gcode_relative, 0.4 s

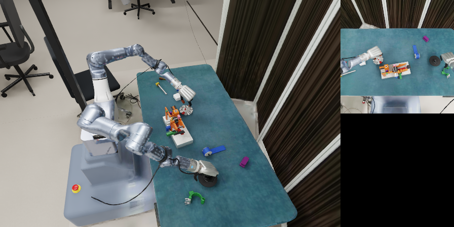R 471 -405 111, -22 15 -96, 97 12 -20, 59, tips -25 88 118, -39 137 135, -34 77 77, -48 82 64, -65 80 58. L 526 160 87, -3 -1 -100, 61 -79 -1, 35, tips -5 97 119, 12 123 147, 13 82 71, 32 78 72, 49 80 66. Camera 225 -829 1142, 12 65 -75, 98 -19 -1

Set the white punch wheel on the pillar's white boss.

T1 G91 G1 X0.0 Y0.0 Z0.0 A0.0 B0.0 C0.0 S62.9
T2 G91 G1 X2.5 Y6.4 Z-10.9 A0.6 B-1.4 C2.5 S44.3
T2 M100 (thumb) 0.2 -1.0 1.4
T2 M100 (index) 0.0 1.4 0.3
